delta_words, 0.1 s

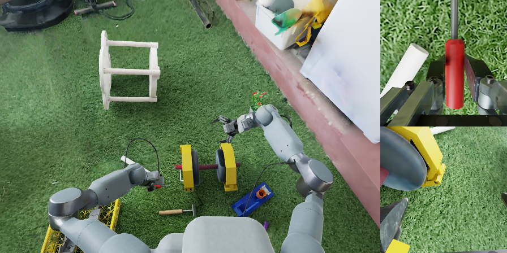R 109 1189 526, -76 64 0, -34 -40 85, 100. L -202 1417 300, 21 98 2, 8 1 -100, 20. Camera 1472, -1 90 43, 100 1 0

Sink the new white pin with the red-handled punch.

R left 2 near 1 tipaway 0 open 1 L left 3 down 23 near 31 tipaway 0 close 20
